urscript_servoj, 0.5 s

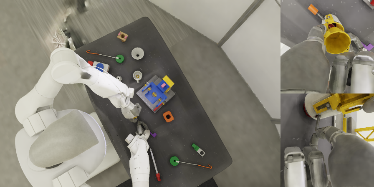R joints 77 -51 -20 108 2 -37 -26, 392 -62 38, 10 89 -45, -17 46 87, 0, tips -41 -94 187, -39 -97 187, -23 -77 97, -4 -81 91, 15 -88 82. L joints 129 -12 -61 104 -114 -24 6, 386 4 133, 33 -1 -94, -1 -100 1, 67, tips -52 61 200, -52 143 199, -21 75 100, -1 76 94, 18 83 84. Camera 385 -87 1322, 8 14 -99, 87 -50 0
servoj([1.3511, -0.8923, -0.3539, 1.8780, 0.0433, -0.6488, -0.4493]) # right
rq_move(255) # right
set_thumb([-0.041, -0.094, 0.187]) # right
set_index([-0.039, -0.097, 0.187]) # right
set_middle([-0.023, -0.077, 0.097]) # right
set_ring([-0.004, -0.081, 0.091]) # right
set_little([0.015, -0.088, 0.082]) # right
servoj([2.2555, -0.2018, -1.0643, 1.8114, -1.9836, -0.4188, 0.0965]) # left
rq_move(83) # left
set_thumb([-0.052, 0.061, 0.200]) # left
set_index([-0.052, 0.143, 0.199]) # left
set_middle([-0.021, 0.075, 0.100]) # left
set_ring([-0.001, 0.076, 0.094]) # left
set_little([0.018, 0.083, 0.084]) # left

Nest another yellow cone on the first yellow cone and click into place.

servoj([1.4026, -0.8473, -0.4203, 1.8611, 0.1062, -0.6594, -0.4012]) # right
servoj([2.2478, -0.2009, -1.0645, 1.8071, -1.9884, -0.4183, 0.0920]) # left
rq_move(192) # left
set_index([-0.052, 0.142, 0.199]) # left
